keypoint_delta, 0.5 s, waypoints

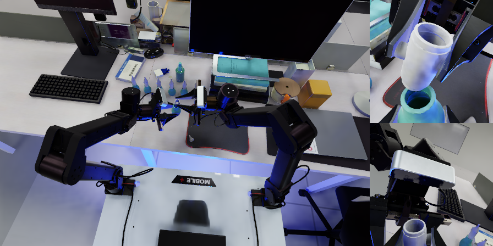R -16 610 437, -100 -8 -1, 1 -36 93, 23. L -28 670 438, 93 26 24, 25 0 -97, 38. Camera 819, 1 87 49, 100 -1 0

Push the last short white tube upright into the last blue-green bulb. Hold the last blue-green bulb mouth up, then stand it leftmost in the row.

R494501497500497520499513476 L500500500490500536510500463
